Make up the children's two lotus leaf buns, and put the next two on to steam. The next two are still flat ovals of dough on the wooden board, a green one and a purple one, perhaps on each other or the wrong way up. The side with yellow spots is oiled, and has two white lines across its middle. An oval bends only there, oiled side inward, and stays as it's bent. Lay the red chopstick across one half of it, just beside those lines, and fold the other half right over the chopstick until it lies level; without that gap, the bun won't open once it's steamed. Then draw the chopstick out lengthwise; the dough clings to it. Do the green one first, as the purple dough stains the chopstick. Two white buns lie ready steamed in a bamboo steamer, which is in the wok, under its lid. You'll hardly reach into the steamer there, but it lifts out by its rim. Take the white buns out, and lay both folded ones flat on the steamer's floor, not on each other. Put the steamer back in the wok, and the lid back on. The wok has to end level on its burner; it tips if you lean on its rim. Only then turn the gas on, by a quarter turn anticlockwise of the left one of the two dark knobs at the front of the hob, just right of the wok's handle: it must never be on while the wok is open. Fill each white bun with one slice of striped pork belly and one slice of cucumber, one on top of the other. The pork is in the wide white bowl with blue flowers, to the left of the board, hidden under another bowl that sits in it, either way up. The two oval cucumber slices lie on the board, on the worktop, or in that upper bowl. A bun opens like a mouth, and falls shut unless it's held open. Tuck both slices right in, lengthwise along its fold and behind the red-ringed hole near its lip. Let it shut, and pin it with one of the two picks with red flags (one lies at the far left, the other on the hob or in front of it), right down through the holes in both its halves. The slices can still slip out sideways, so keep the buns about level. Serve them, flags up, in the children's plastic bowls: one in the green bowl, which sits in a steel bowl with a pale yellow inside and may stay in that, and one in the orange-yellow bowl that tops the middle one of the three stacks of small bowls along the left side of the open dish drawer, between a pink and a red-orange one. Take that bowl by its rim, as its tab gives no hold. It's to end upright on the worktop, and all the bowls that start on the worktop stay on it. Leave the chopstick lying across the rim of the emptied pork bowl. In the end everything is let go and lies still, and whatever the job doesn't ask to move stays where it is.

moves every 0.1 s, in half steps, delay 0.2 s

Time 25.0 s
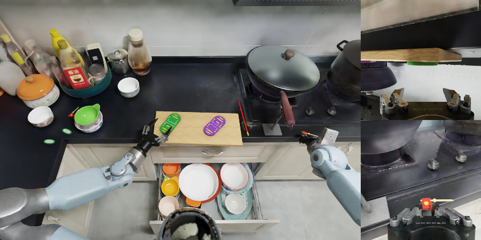C555 R642712377527563573594501465017e627631239 L487705393552504585415499552079e376663283

R453506472498494500490
R450504480500494500490
R440504481500492500490
R426504478498490500490
